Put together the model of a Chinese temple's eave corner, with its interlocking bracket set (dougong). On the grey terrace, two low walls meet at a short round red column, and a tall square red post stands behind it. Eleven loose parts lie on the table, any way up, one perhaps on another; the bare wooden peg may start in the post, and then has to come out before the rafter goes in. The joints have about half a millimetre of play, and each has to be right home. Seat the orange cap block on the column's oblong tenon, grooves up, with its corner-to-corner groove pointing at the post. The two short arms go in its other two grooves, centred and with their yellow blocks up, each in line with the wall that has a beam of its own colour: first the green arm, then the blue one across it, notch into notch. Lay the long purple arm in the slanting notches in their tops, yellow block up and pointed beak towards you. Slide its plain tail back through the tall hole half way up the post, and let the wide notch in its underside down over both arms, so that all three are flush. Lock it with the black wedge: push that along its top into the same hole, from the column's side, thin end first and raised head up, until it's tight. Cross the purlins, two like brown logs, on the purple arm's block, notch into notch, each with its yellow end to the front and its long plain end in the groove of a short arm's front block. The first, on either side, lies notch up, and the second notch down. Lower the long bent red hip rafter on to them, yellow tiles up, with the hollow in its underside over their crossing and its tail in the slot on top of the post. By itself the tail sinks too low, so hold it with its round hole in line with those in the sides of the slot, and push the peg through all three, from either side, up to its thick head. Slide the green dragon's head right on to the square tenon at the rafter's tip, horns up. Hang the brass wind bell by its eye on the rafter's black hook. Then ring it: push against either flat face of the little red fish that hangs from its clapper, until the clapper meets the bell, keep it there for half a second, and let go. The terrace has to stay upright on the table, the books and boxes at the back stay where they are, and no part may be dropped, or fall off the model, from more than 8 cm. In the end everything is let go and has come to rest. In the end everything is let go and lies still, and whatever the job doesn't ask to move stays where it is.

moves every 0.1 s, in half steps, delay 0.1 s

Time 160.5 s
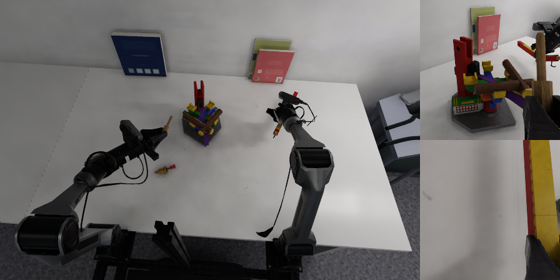C559 R587721411526583549589500453018 L471680366574517565567496426015

R386430504507470490490
R372418498509466489490
R365412493510464487490
R365414484510464487490
R364416477510464487490
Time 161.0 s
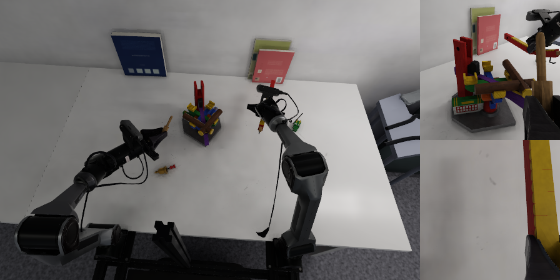C559 R561706410518579559597497475018 L471680366574517565567496426015

R364420471511464490490
R362426465512466492490
R361434463512468497490
R360442460512468499490
R368454461510472502490
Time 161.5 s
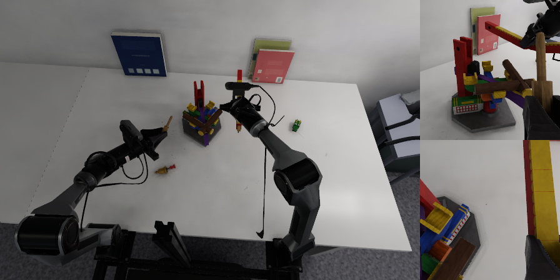C559 R531691403504574567600496498018 L471680366574517565567496426015

R376464463509474504490
R393474466507478505490
R403480466506482507490
R423498472505486504490
R436514476502490505490
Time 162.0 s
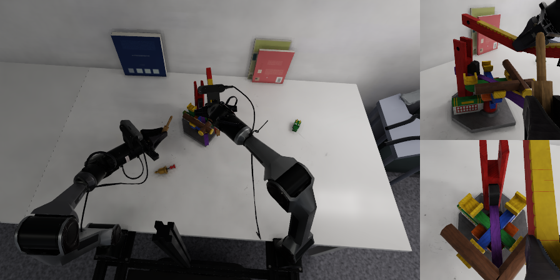C559 R507685394489571570599500515018 L471680366574517565567496426015

R461528489501494503490
R477538498
R489534504
R494526504
R494516504
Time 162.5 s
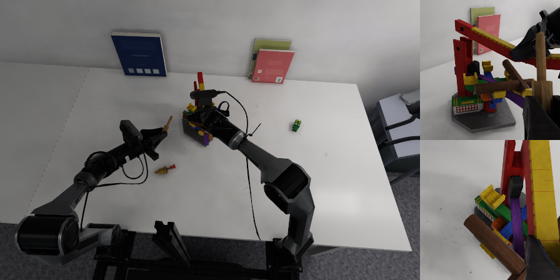C559 R504688393488571570599501516018 L471680366574517565567496426015

R494512504
R494512504
R494512504
R495510502
R497508501
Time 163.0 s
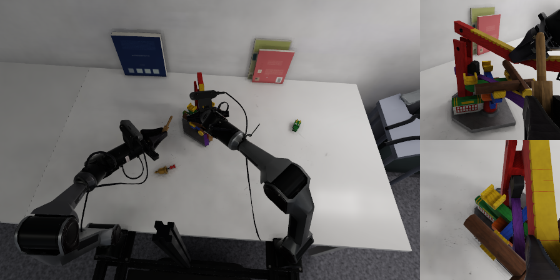C559 R504689393487570570599501517018 L471680366574517565567496426015

R497504501
hold
hold
hold
hold
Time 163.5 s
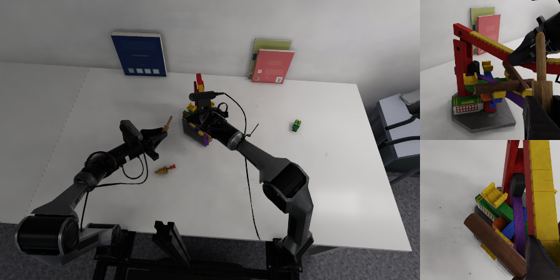C559 R504690393488570570599500517018 L471680366574517565567496426015

R498502499
R496508498
R498512499
R498518499
R500520500
R500522500
R501516498
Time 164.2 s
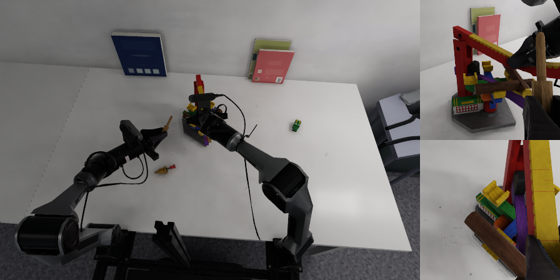C559 R503693393487570570599501517018 L471680366574517565567496426015

R501518498
R500518500
R500516500
R502516501
R503518499
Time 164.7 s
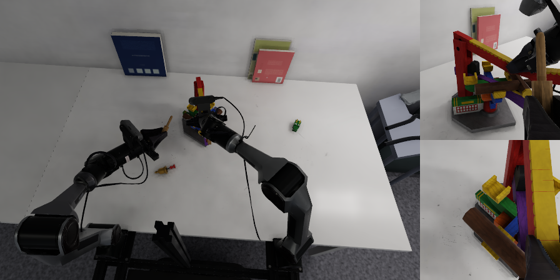C559 R503696393487570570599501517018 L471680366574517565567496426015

R503514499
R502516501
R502516501
R502516501
R502516501
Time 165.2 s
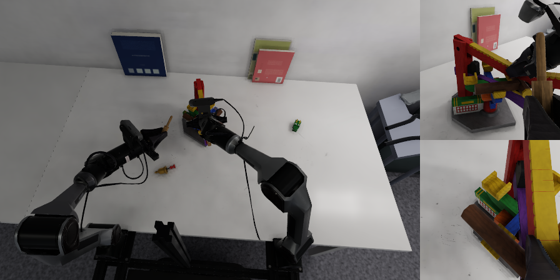C559 R503698393487570570599501517018 L471680366574517565567496426015

R503512499
R503508499
R503506499
R503504499
R503504499
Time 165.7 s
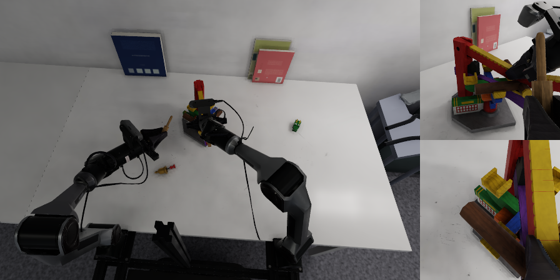C559 R503699393487570570599501517018 L471680366574517565567496426015

hold
hold
hold
R502502501
R503500503498500499490
R503500503
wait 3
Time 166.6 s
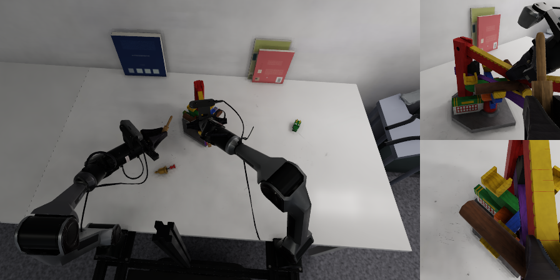C559 R503699393487570570598501517018 L471680366574517565567496426015

hold
hold
hold
hold
hold
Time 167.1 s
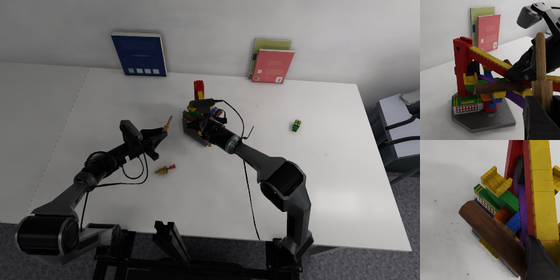C559 R503700393487571570598500517018 L471680366574517565567496426015

L489492526507492505490
L477486551515484511490
L458474591523472521490
L445462615530464531490
L433458632531456538490
L426458638529452543490
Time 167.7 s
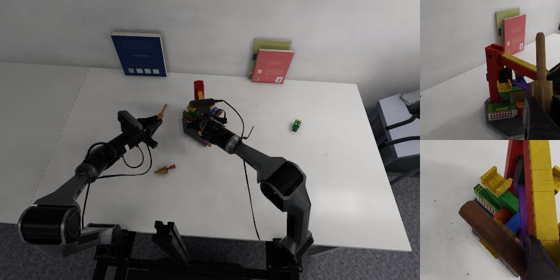C559 R503700393487571570598500517018 L463676383558517580578516439015

L418466641520450548490
L413474638513450554490
L416490631501454557490
L422502623491458560490
L445522605477472558490
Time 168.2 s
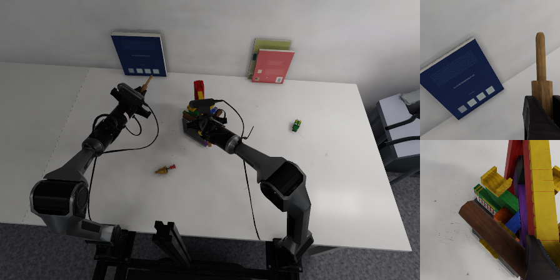C559 R503700393487571570598500517018 L445674412521526594580551468015

L467536588465484554490
L500546564457502547490
L515534535468510532490
L535538524465520526490
L563538517464534521490
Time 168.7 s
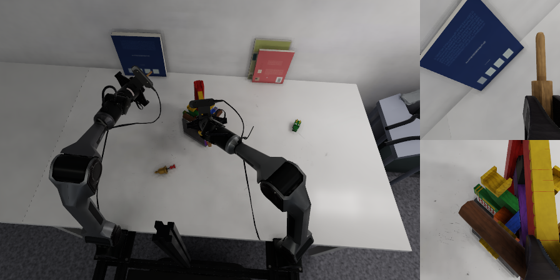C559 R503700393487571570598500517018 L442684424507553585562564455015

L586542514461550524490
L603536500464558517490
L608528489471562511490
L599514483480558506490
L592504480486554502490
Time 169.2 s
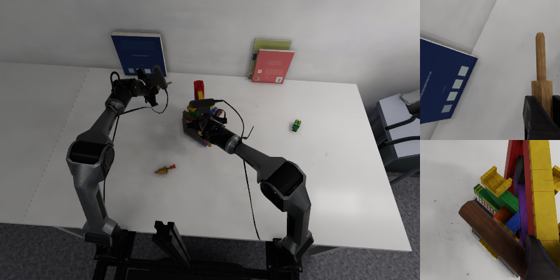C559 R503700393487571570598500517018 L459693426527573563533554423015

L582494484491542500490
L576490486496534500490
L562488493498520499490
L550486496501512498490
L531486499
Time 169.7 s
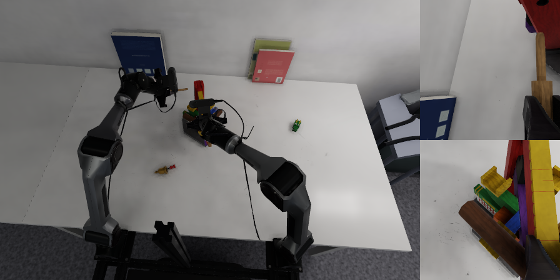C559 R503700393487571570598500517018 L473694424540576552516550415015

L518486499
L510486498
L508486497
L508486497
L508486497
L506488496
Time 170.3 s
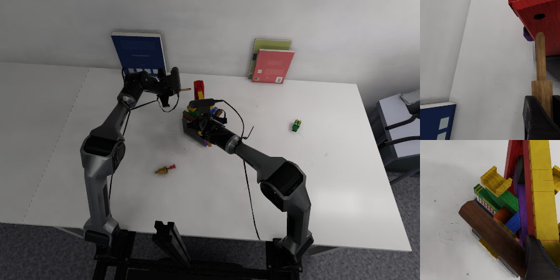C559 R503700393487571570598500517018 L474694424540575552515550415015

L503490497
L501494498
L500492500
L500494500
L500494500
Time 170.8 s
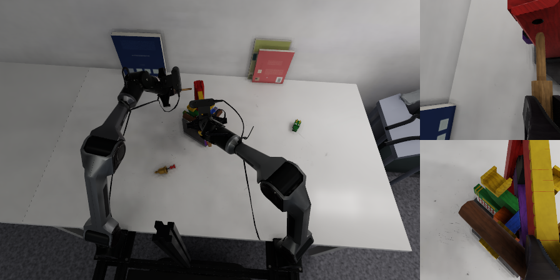C559 R503700393487571570598500517018 L475693424541575552515550415015

hold
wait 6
L502502501
L504504502
L505504502
L507502503
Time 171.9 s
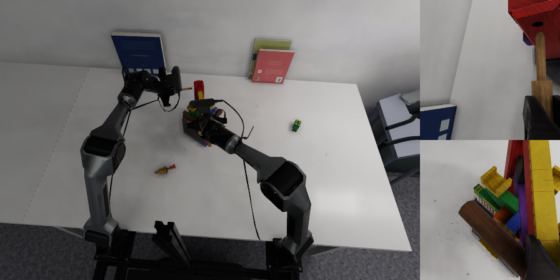C559 R503700393487571570598500517018 L475693424541575552515550415015

L507504503
L505508502
L504512502
L501512503
L500512504
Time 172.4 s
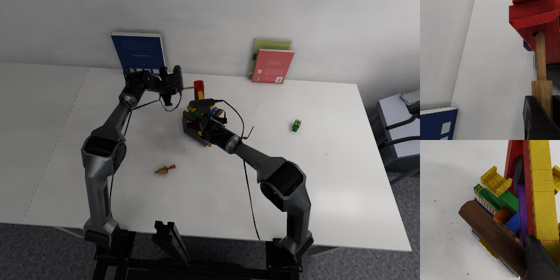C559 R503700393487571570598500517018 L477691424542574552516551415015

L500512504
L500514504
L500516504
L501518503
L501518503
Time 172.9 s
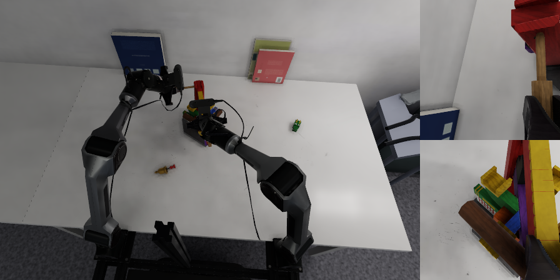C559 R503700393487571570598500517018 L477691424542574553516551416015

L503518503
L505518504
L505518502
L508516501
L512516503
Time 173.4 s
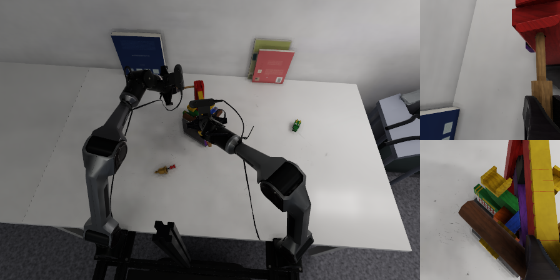C559 R503700393487571570598500517018 L477691424541574553516551416015

L516516503
L521516503498502499490
L523516502
L528518501
L531516503
